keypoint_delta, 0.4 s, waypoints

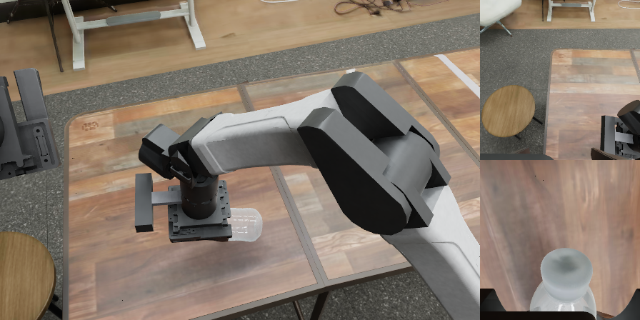R -31 645 403, -9 99 12, -13 -13 98, 49. L -255 360 304, -20 67 72, 96 -1 28, 74. Camera 716, 0 76 66, 100 0 0

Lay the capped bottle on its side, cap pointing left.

R465533492590486518579498487 L500500500
